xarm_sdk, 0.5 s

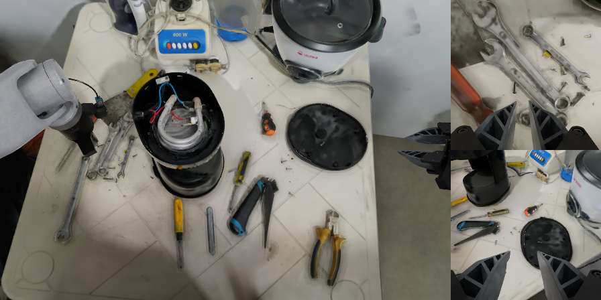R 403 -310 265, 31 63 -71, 89 -45 -1, 28. L 422 332 54, 4 -5 -100, -81 -58 0, 12. Camera 102 -21 909, 37 4 -93, 12 -99 0
right.set_servo_cartesian([403.2, -310.1, 264.9, -179.4, -45.0, 62.7])
right.set_gripper_position(285)
left.set_servo_cartesian([422.5, 332.4, 53.9, 179.9, -3.7, -54.5])
left.set_gripper_position(122)

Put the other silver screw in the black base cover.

right.set_servo_cartesian([402.9, -310.0, 264.7, -179.3, -44.9, 62.7])
right.set_gripper_position(284)
left.set_servo_cartesian([432.0, 341.4, 52.9, 180.1, -2.4, -55.3])
left.set_gripper_position(118)
